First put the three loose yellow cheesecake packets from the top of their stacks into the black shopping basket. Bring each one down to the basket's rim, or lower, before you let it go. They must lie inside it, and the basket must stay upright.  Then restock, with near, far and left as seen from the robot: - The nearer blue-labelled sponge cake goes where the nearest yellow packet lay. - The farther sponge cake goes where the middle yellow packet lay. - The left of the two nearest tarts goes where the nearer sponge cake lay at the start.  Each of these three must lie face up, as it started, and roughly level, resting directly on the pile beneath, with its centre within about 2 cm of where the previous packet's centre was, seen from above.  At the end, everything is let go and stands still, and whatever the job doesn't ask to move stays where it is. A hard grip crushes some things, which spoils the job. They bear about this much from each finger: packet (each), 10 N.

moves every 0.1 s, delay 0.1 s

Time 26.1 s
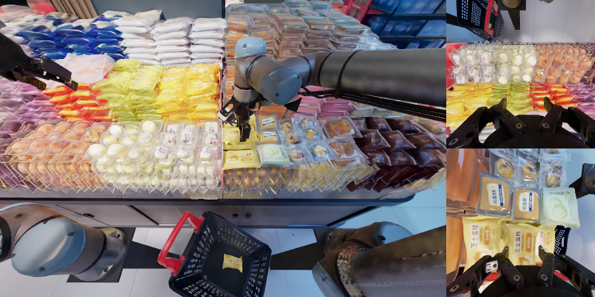C551 R522616358500600499509499400072 L387565357500589546400499501088

R499482498
R499491499
R499495499
R499497500
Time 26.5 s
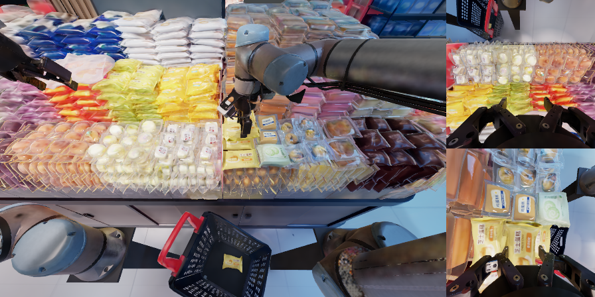C551 R523611357500600499509499400072 L387565357500589546400499501088

R499498500
hold
hold
hold
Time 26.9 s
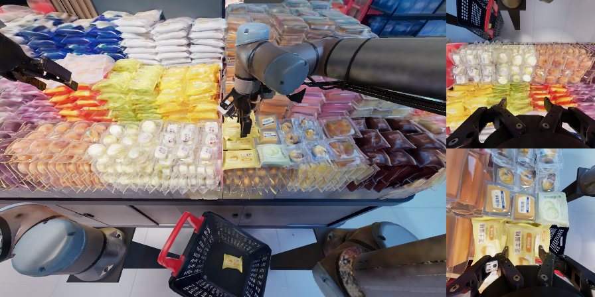C551 R522610357500600499509499400072 L387565357500589546400499501088

hold
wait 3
R500501485
R499501470
R497500445
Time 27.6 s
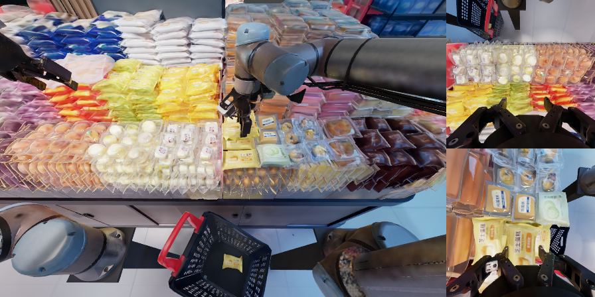C551 R522610356500600500509500400072 L387565357500589546400499501087

R495499425
R493498407
R492498396
R492500389
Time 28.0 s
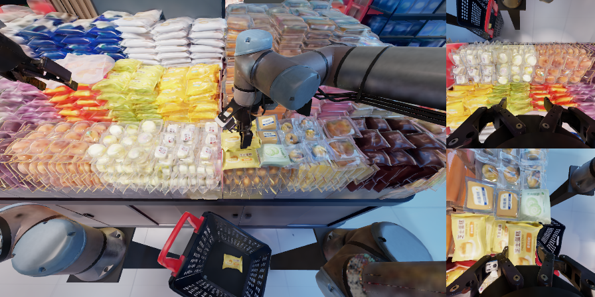C551 R521610340500600500509500400072 L387565357500589546400499501087

R493501386
R493508385
R493513385
R494524387
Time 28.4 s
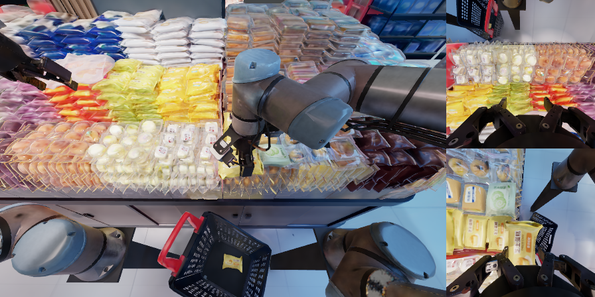C551 R518610313500600500509500400072 L387565357500589546400499501087

R493533390
R494548397
R494560404
R495574416
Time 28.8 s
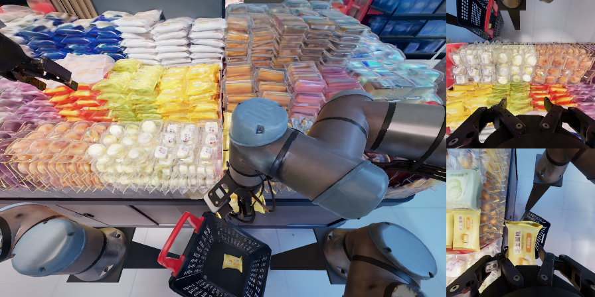C551 R516618287500600500509500400072 L387565357500589546400499501087

R496585426
R497596440
R497603451
R498609463
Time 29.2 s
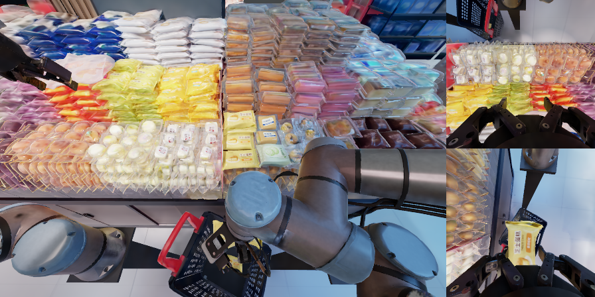C551 R514637269499600500509500400072 L387565357500589546400499501087

R499612473
R500614481
R501615487
R501616490
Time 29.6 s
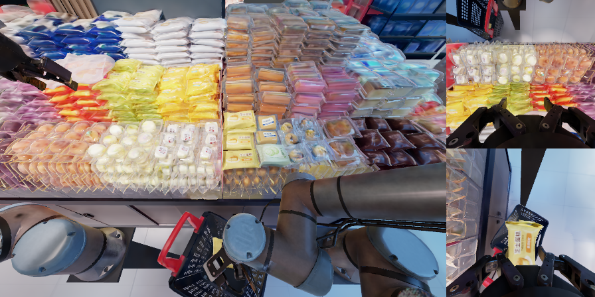C551 R513664262499600500509500400072 L387565357500589546400499501087

R502616492
R502616492
R502617493
R502617493
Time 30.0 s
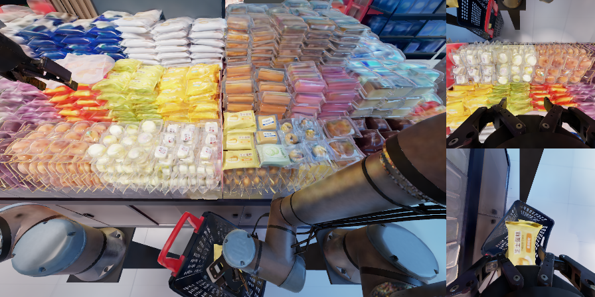C551 R513692260500600500509500400072 L387565357500589546400499501087

R501617493
R500617494
R501618494
R501618494
